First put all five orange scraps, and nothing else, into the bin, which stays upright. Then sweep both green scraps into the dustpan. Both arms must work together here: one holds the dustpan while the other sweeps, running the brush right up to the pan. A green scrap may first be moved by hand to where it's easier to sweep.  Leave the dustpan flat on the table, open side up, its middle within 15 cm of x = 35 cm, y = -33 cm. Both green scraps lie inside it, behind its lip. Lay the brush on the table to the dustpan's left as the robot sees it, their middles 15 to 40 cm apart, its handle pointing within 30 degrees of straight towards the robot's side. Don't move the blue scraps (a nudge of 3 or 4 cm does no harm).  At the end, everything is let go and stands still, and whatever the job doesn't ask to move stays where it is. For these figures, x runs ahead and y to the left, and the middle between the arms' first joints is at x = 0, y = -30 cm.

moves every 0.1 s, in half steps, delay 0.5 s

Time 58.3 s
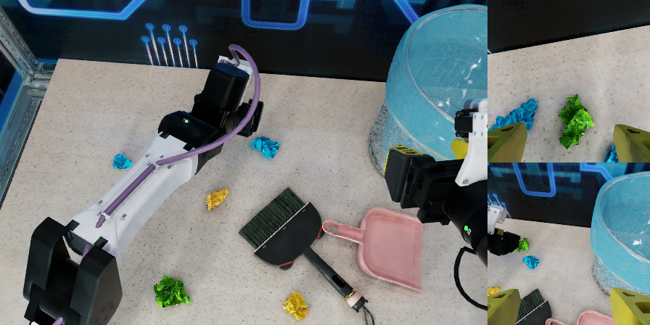C563 R550609301489556582599500513062 L499663367521566572596501471060

R459652405465500489500
R462640413469500489500
R461636419473500488500
R468622437477502490500
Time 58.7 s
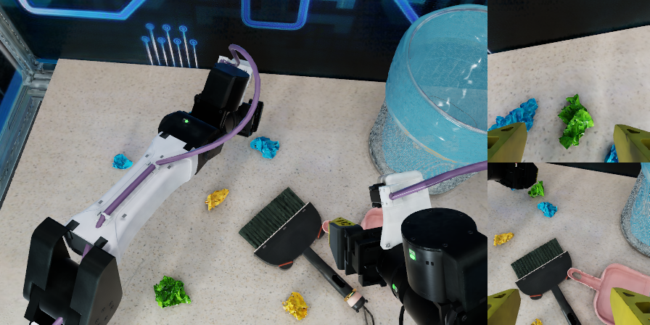C563 R538635287486573567598500521062 L499663367521566572596501471060

R477610448479504490500
R495570470489508491500
R505540486495508494500
R513524493499508494500
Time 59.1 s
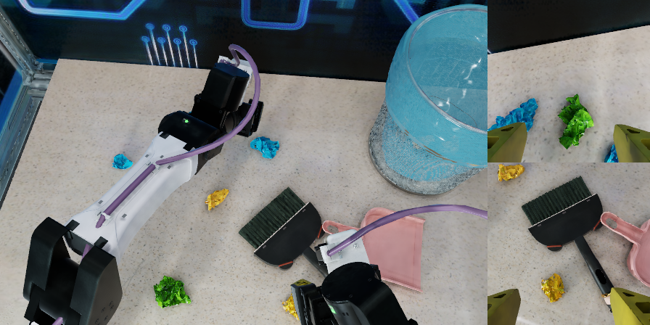C563 R528656272485584552596500528062 L499663367521566572596501471060

R517524492499508492500
R521526490497506490500
R521526490497506490500
R519522490497504490500
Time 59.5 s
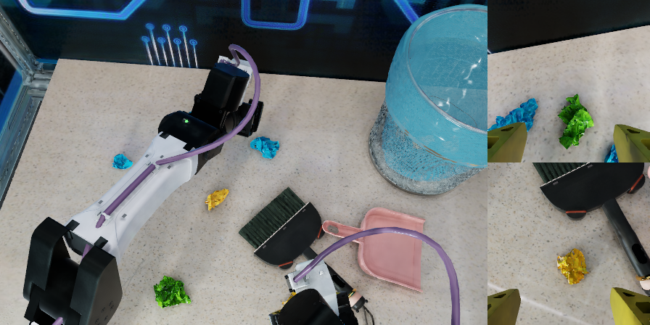C563 R524664268485587547596502528062 L499663367521566572596501471060

R514514495497502492500
R508508495
R506506495
R504504496
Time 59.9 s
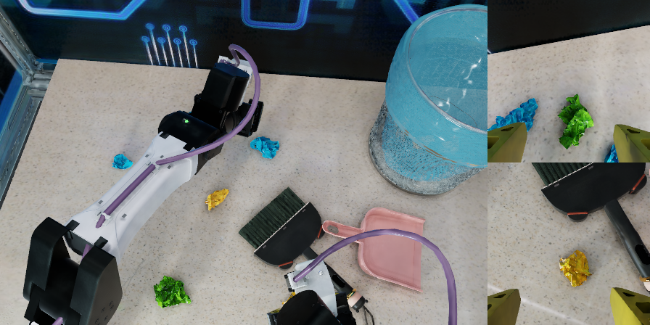C563 R525665268486587547596501527062 L499663367521566572596501471060

R504504496
R504504496
R504502496
R504502496
